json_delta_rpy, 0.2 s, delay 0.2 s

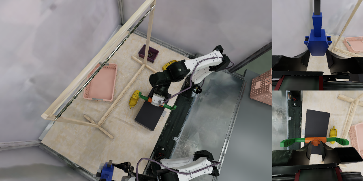R 183 -20 212, -7 65 -76, 99 11 0, 34. L 220 410 305, 95 30 -3, 30 -95 0, 62. Camera 206 209 1007, 14 -27 -95, -89 -46 0

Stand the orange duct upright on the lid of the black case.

{"right": {"position": {"x": 1.8, "y": 1.6, "z": 1.6}, "rotation": {"roll": 0.0, "pitch": 0.0, "yaw": -0.1}, "grip": 0.00}, "left": {"grip": 0.24}}
